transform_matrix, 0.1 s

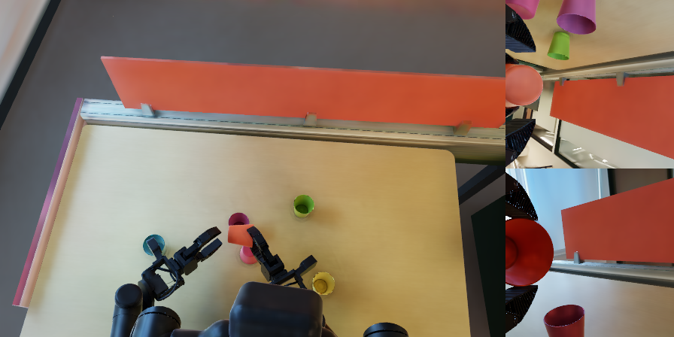R 367 61 211, 81 57 -14, -18 0 -98, 76. L 353 162 213, 70 -71 -13, 17 0 98, 78. Camera 16 43 1495, 41 2 -91, 7 -100 1
right matrix: 0.565 -0.175 0.806 0.367 -0.819 0.000 0.574 0.061 -0.101 -0.985 -0.143 0.211; gripper: 0.076
left matrix: 0.696 0.175 0.696 0.353 0.707 -0.003 -0.707 0.162 -0.122 0.985 -0.125 0.213; gripper: 0.078

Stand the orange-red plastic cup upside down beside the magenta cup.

right matrix: 0.565 -0.175 0.806 0.367 -0.819 0.001 0.574 0.060 -0.101 -0.985 -0.142 0.211; gripper: 0.063
left matrix: 0.696 0.173 0.697 0.357 0.708 -0.002 -0.706 0.155 -0.120 0.985 -0.124 0.213; gripper: 0.077
